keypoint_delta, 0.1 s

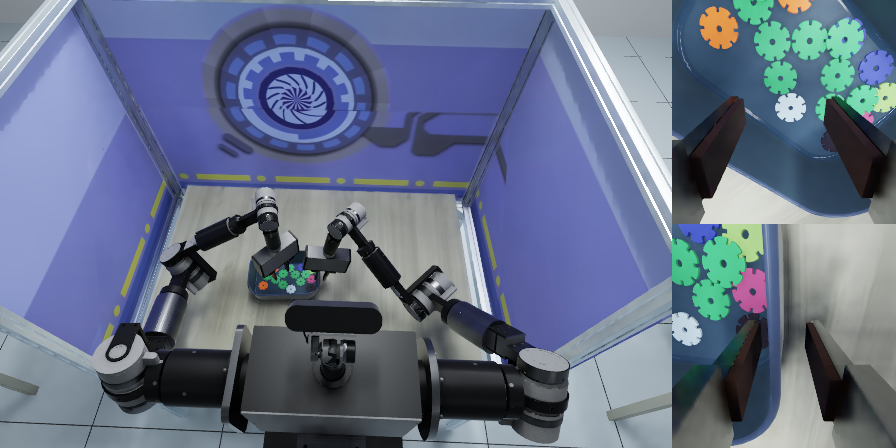R -53 1228 611, -19 98 -1, 98 19 2, 24. L -182 1187 606, 0 100 0, 75 0 67, 43. Camera 1281, 0 83 56, 100 0 0

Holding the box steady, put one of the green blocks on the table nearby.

R497499499524505503477495502 L499517499494501499503501502
